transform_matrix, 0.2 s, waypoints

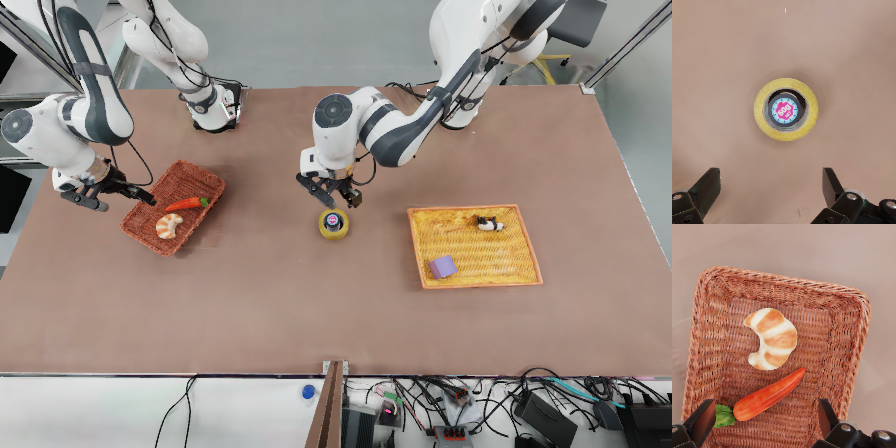R 468 -619 180, 0 1 -100, -32 -95 -1, 84. L 482 25 222, 2 2 -100, -68 -73 -3, 82. Camera 827 27 938, -34 -2 -94, 0 100 -2
right matrix: 0.946 -0.323 0.004 0.468 -0.323 -0.946 0.009 -0.619 0.001 -0.010 -1.000 0.180; gripper: 0.084
left matrix: 0.729 -0.684 0.024 0.482 -0.685 -0.728 0.024 0.025 0.001 -0.034 -0.999 0.222; gripper: 0.082

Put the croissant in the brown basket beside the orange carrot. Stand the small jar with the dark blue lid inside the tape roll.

right matrix: 0.945 -0.326 0.001 0.465 -0.326 -0.945 -0.001 -0.619 0.001 0.000 -1.000 0.182; gripper: 0.085
left matrix: 0.717 -0.697 -0.003 0.472 -0.697 -0.717 0.004 0.029 -0.005 -0.001 -1.000 0.225
